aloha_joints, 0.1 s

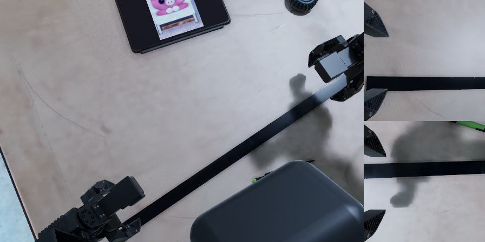R joints 35 -71 -12 -119 8 14 68, 293 -364 46, -1 23 -97, 100 10 1, 86. L joints 13 59 -29 -151 -19 66 -57, 223 168 47, 8 -35 -93, -98 -18 -2, 85. Camera 139 69 1059, 20 -9 -98, -43 -90 0
[0.225, 1.023, -0.506, -2.630, -0.332, 1.157, -0.994, 0.79, 0.613, -1.235, -0.210, -2.078, 0.144, 0.247, 1.181, 0.80]

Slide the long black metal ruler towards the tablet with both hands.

[0.165, 1.023, -0.582, -2.620, -0.360, 1.171, -1.020, 0.78, 0.598, -1.257, -0.181, -2.068, 0.155, 0.225, 1.179, 0.78]
